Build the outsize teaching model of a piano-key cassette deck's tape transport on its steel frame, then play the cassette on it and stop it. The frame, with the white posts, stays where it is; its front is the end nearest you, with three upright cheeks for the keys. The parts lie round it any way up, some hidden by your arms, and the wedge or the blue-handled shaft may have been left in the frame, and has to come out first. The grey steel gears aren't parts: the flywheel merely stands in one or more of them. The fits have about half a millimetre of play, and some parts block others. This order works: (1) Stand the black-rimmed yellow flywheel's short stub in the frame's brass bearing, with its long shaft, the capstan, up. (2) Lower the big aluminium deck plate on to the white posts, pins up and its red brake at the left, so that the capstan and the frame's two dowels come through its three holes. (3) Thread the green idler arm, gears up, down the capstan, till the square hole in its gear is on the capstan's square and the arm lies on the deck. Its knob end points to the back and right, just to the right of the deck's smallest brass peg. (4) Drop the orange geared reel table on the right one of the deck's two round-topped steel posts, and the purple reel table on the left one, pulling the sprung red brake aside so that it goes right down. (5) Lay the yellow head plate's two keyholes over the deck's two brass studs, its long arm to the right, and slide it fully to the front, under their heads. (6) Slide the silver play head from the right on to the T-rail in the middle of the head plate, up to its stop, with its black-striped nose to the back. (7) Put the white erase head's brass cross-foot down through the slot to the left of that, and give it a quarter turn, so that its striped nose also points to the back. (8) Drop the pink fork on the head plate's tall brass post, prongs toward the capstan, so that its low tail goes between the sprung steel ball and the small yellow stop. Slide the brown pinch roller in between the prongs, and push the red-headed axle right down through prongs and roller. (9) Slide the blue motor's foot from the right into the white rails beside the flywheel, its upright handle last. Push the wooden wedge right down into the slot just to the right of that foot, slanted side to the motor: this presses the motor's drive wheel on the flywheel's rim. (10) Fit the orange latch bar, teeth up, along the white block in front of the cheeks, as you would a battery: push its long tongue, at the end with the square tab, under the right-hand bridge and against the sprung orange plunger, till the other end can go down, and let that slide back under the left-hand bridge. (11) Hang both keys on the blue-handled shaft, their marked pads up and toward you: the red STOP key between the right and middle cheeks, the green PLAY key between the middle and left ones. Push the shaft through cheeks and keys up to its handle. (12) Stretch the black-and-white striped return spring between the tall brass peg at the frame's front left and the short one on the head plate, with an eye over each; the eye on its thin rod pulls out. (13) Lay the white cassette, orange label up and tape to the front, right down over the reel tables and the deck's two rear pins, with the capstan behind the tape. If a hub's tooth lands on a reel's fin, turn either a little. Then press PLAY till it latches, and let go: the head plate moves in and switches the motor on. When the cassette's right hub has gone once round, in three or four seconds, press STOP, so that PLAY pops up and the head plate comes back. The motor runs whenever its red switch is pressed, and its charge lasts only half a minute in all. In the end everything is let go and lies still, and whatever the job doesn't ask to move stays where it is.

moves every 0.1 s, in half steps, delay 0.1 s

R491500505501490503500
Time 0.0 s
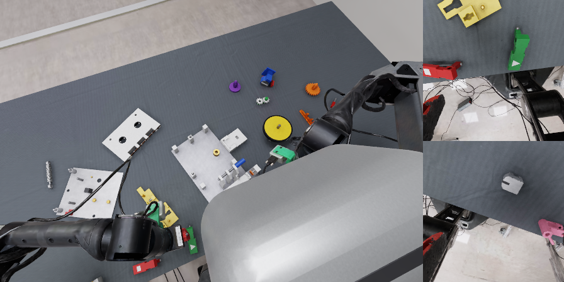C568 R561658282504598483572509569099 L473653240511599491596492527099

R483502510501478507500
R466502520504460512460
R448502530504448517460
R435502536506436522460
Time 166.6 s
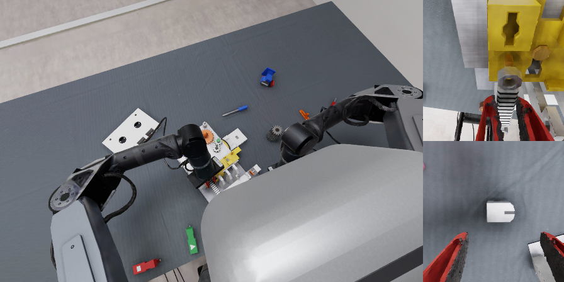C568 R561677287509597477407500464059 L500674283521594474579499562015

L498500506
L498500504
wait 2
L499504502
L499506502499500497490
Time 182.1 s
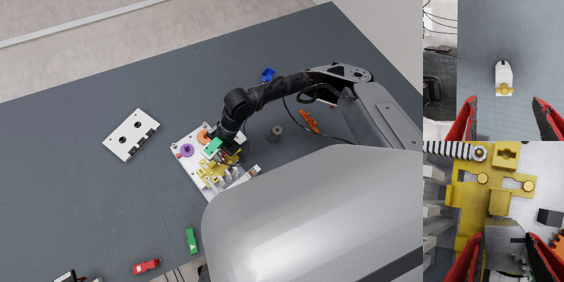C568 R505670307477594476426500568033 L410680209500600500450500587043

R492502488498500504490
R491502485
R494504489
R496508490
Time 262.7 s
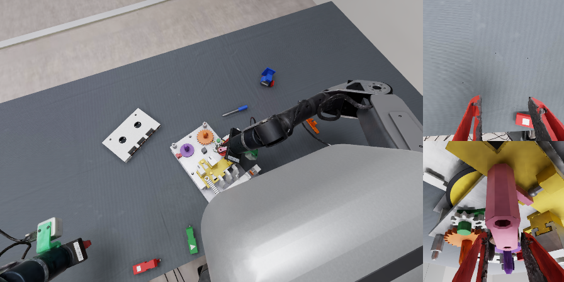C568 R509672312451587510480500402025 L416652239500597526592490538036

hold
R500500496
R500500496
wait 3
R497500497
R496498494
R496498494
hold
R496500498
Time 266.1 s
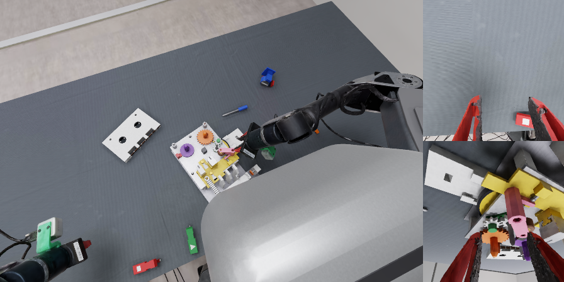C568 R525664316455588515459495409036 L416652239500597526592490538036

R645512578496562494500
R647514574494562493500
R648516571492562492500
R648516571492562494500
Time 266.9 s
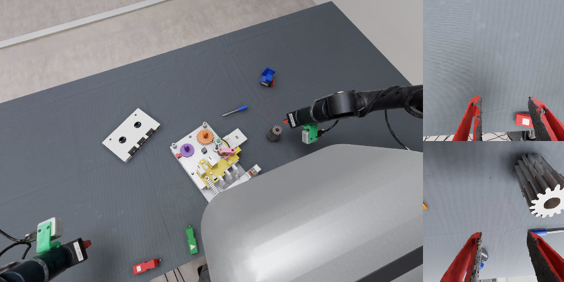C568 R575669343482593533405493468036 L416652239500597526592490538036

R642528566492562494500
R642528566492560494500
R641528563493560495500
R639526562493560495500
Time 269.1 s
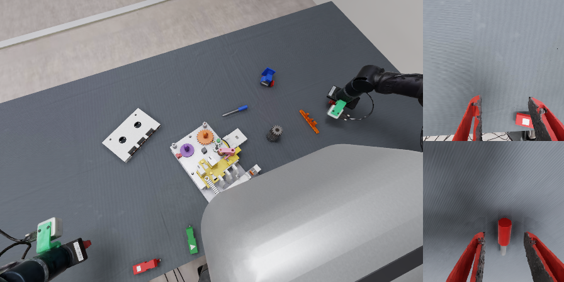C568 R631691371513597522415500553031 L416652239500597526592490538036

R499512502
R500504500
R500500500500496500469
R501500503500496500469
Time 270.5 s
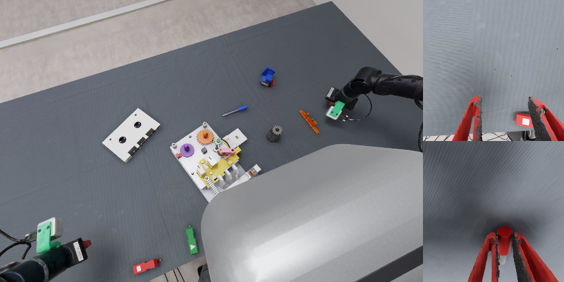C568 R631693371513597522414500552011 L416652239500597526592490538036

R494444498499500502490
R490430498498500504490
R460434486492504510490
R433442474485506515490
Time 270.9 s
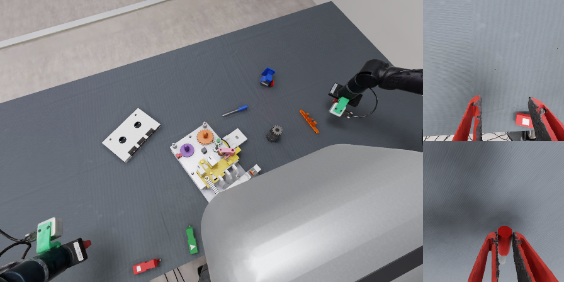C568 R629684369512598518415500552011 L416652239500597526592490538036

R400452460477506523490
R380456454473506528490
R369460450472504530490
R369460450473504528490
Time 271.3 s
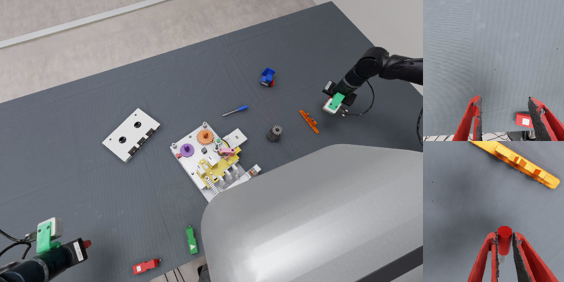C568 R612676360496600501419497558011 L416652239500597526592490538036

R370460448471504527490
R371460446469504528490
R372460444469504528490
R373462447471504527490
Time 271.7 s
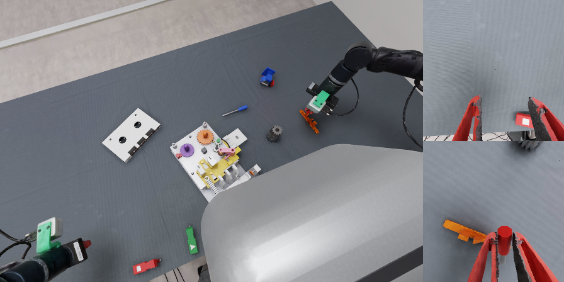C568 R588668348476595480423494563011 L416652239500597526592490538036

R371462446471506527490
R371462442471504529490
R371468440471504529490
R372474438469504528490
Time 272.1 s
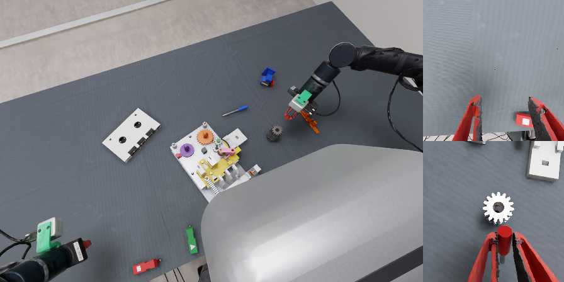C568 R564661338457582463428493569011 L416652239500597526592490538036

R372478433467504527490
R373482432465504527490
R373484430465504527490
R373484430467504527490
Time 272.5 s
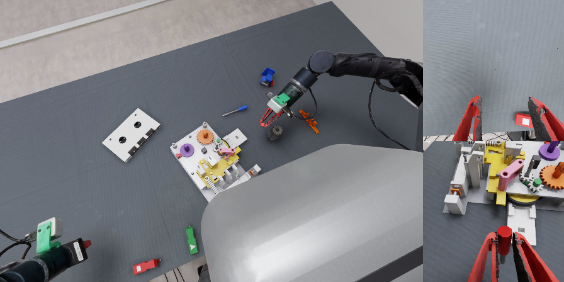C568 R540655327440562450433495574011 L416652239500597526592490538036

R375486431467504527490
R376488429467504527490
R394502436471502523490
R412512446475502518490
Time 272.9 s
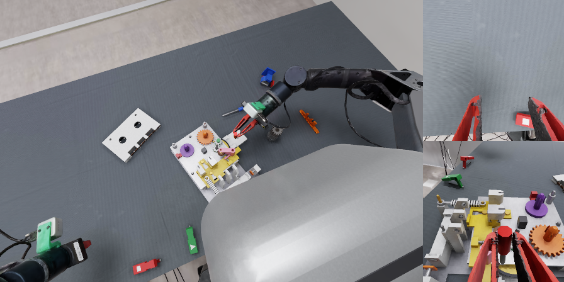C568 R517651316427537442437498578011 L416652239500597526592490538036

R449524466485500509490
R474530478492498503490
R491520490
R496510494
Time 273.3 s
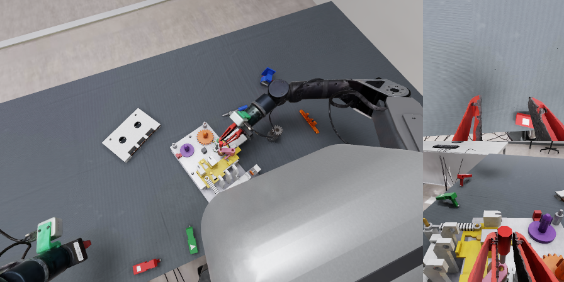C568 R507654311425528440438501578011 L416652239500597526592490538036

R500502496
R500500496
R500502496
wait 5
R500502500
R502502501
hold
hold
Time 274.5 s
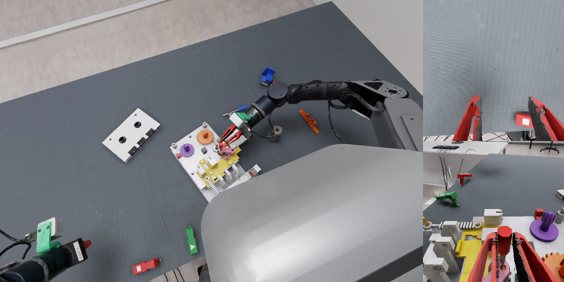C568 R507655311425527440438501578011 L416652239500597526592490538036

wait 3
R501502503497502501490
R501502503
R501504503
R501500503
hold
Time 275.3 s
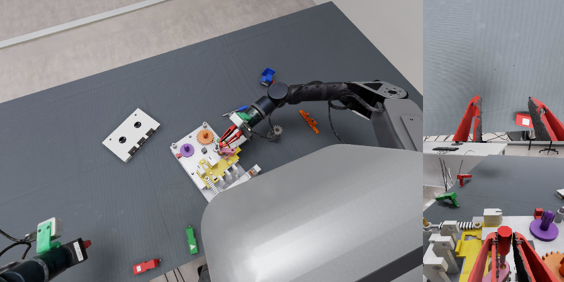C568 R507655311424526440438502579011 L416652239500597526592490538036

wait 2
R500504500
R502508501
R502510501
R500510500
R501510498
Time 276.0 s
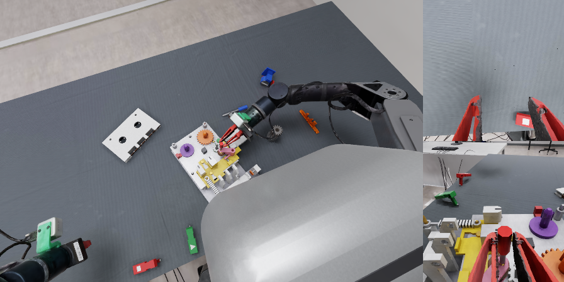C568 R508657311424526440439502579011 L416652239500597526592490538036

R499510497
R499514497
R499516497
R499512497
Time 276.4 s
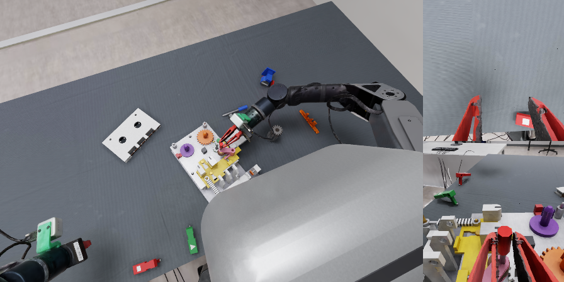C568 R508658311424525440439502579011 L416652239500597526592490538036

R501508498
R501508498
R501508498
R501508498
R501508498
R501508498
R501508498
R501498498
R501488498
R501482498
R501478498
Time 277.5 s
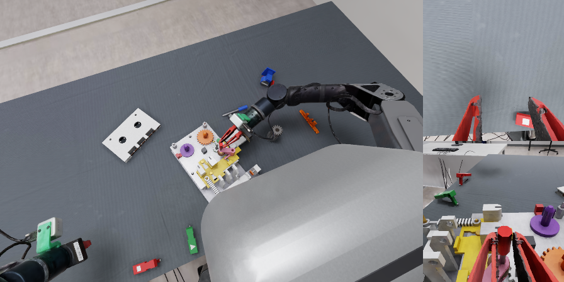C568 R508658311424526440438502579011 L416652239500597526592490538036

R500478500
R500482500
R500484500
R499484502
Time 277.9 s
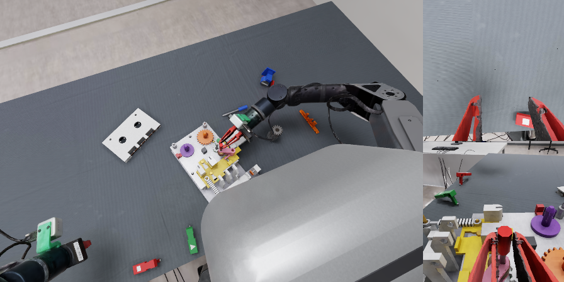C568 R508658311424526440439502579011 L416652239500597526592490538036

R499484502
R499484502
R500488500
R499492502
R499494502
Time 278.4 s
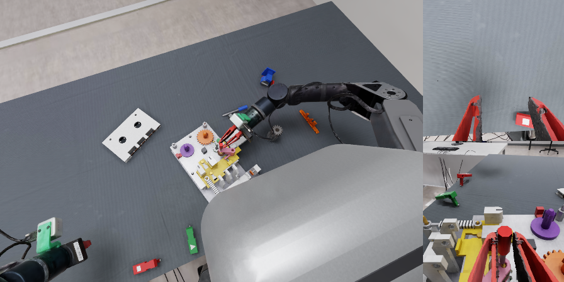C568 R508656311424526440438502579011 L416652239500597526592490538036

hold
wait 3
R500498500
R501496503
hold
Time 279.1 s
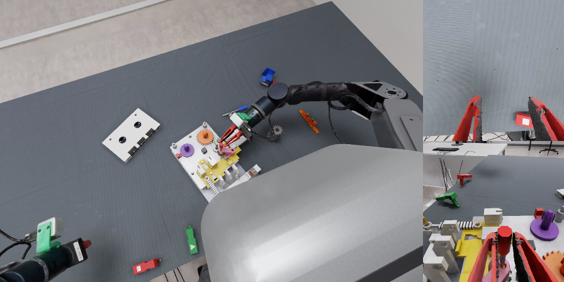C568 R508656311424526440438502579011 L416652239500597526592490538036

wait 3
R501504498
R500508500
R500512500
R501514498
R500514500
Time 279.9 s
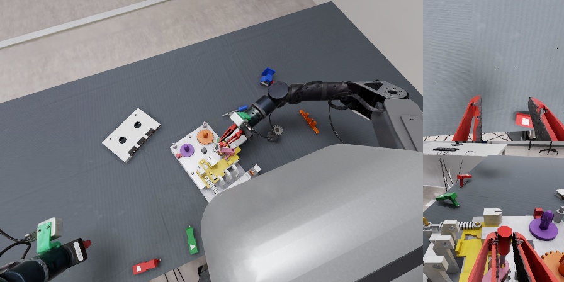C568 R508656311424526440438502579011 L416652239500597526592490538036

R501516498
R501518498
R499518497
R497516497
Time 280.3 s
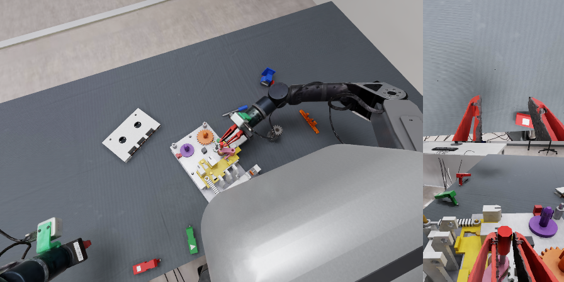C568 R508657312424526440439502579011 L416652239500597526592490538036

R499512497
R500510500
R501510498
R501510498
R500508500
R500508500
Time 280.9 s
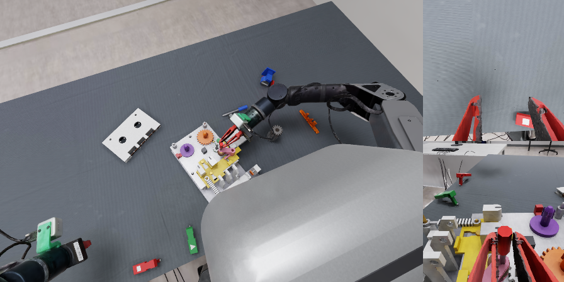C568 R508658311424525440439502579011 L416652239500597526592490538036

R501506498
R501504498
R501504498
R501504498
R501504498
R500504500
R500504500
R502494501
R502484501
R500478500
R500474500
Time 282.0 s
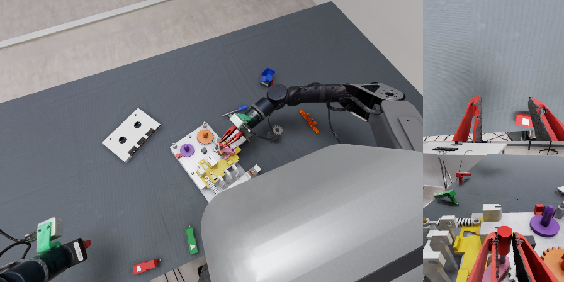C568 R508658311424526440439502579011 L416652239500597526592490538036

R499474502
R499478502
R497480501
R497480501
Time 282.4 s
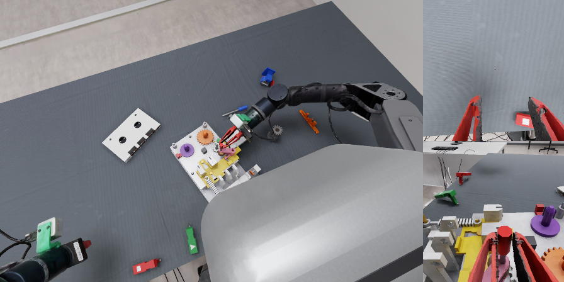C568 R508658311424526440439502579011 L416652239500597526592490538036

R497480501
R499480502
R499486502
R498492504
R497494501
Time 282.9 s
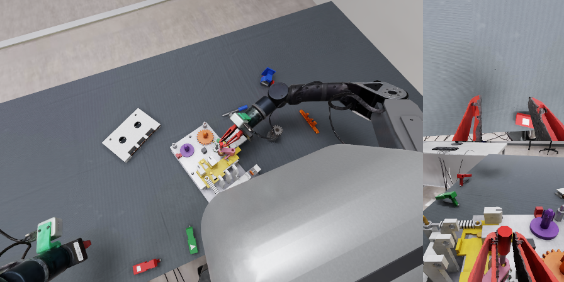C568 R508656311424526440438502579011 L416652239500597526592490538036

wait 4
R500504500
R499508497
R501512498
R500514500
R500514500
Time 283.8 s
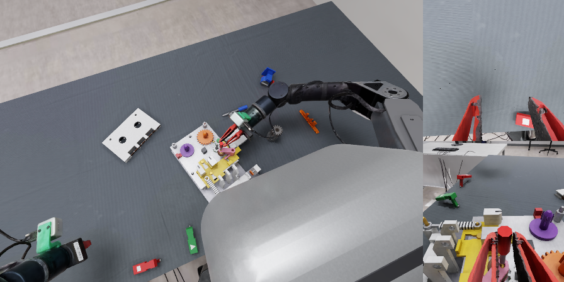C568 R508656311424526440438502579011 L416652239500597526592490538036

R500516500
R501518498
R501520498
R500516500
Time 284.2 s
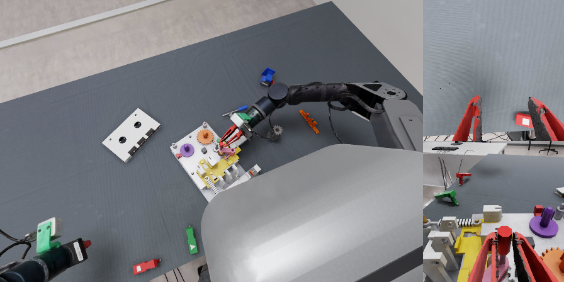C568 R508657311424526440439502579011 L416652239500597526592490538036

R500512500
R500508500
R501508498
R501508498
R500506500
R500506500
R500504500
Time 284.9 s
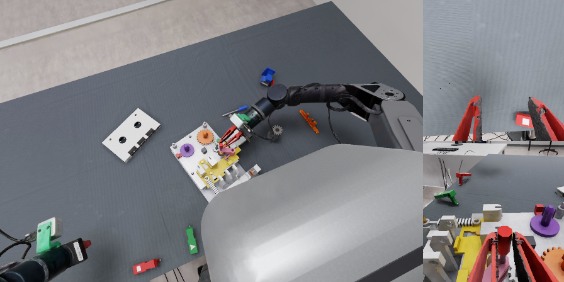C568 R508658311424525440439502579011 L416652239500597526592490538036

R502504501
R500504500
R500504500
R500504500
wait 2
R502494501
R502484501
R500478500
R501472498503500503490
R500474500
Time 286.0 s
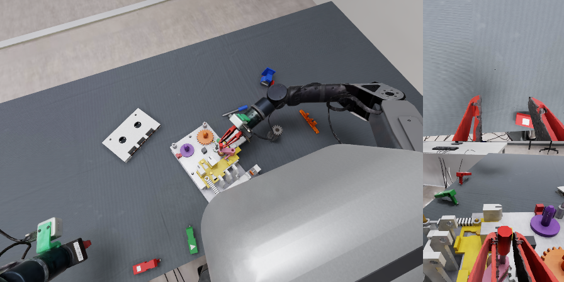C568 R508658311424526440438502579011 L416652239500597526592490538036

R500478500
R499482502
R499482502
R499482502
R499482502
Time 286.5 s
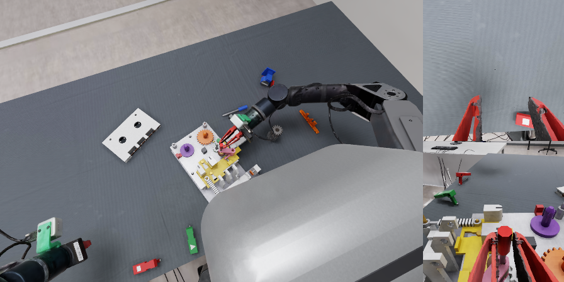C568 R508657311424526441439501579011 L416652239500597526592490538036

R499484502
R499490502
R499496502
hold
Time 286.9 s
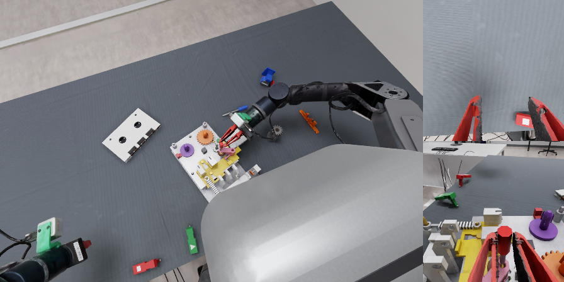C568 R508656311424526441439501579011 L416652239500597526592490538036

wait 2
R500504500
R500508500501500498490
R498510499
R498512499
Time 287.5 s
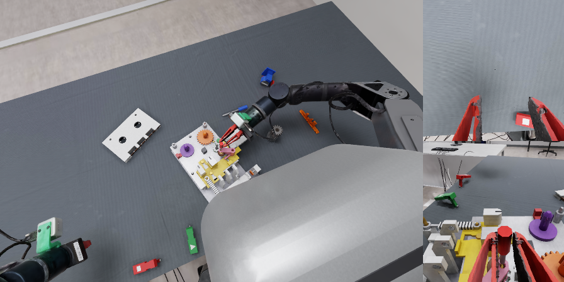C568 R508656311424526441439501579011 L416652239500597526592490538036

R499514497
R500516500
R501518498
R500518496
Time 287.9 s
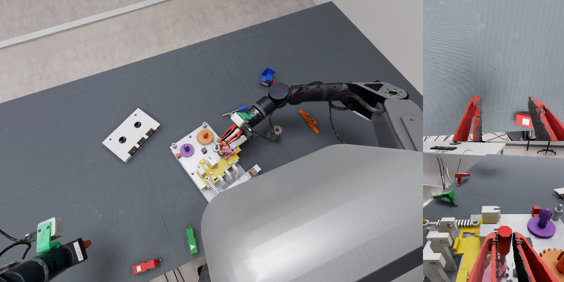C568 R508657312423526441439500579011 L416652239500597526592490538036

R500516496
R500514496
R499510497
R501508498
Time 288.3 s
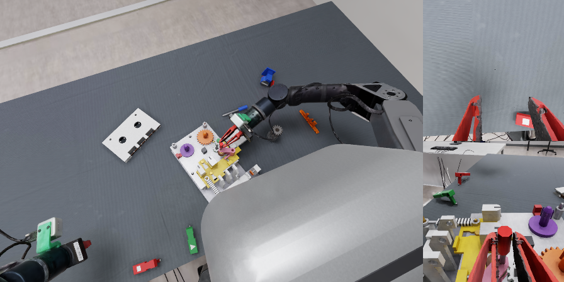C568 R508658311424526441439501579011 L416652239500597526592490538036

R501508498
R501508498
R500506500
R500504500
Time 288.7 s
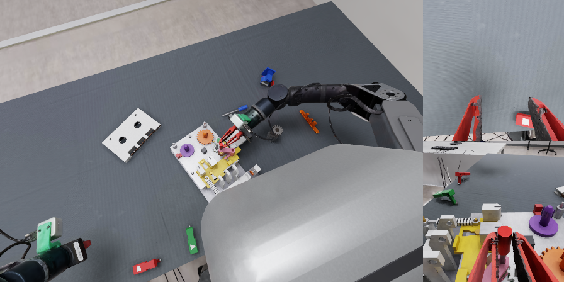C568 R508658311424526441439501579011 L416652239500597526592490538036

R500504500
R500504500
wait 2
R500494500
R500484500
R501478498
R500474500
R500476500
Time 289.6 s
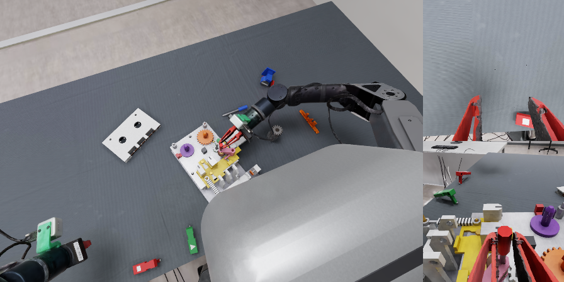C568 R508658311424527440439501579011 L416652239500597526592490538036

R499480502
R499482502
R499482502
R499484502
R499482502
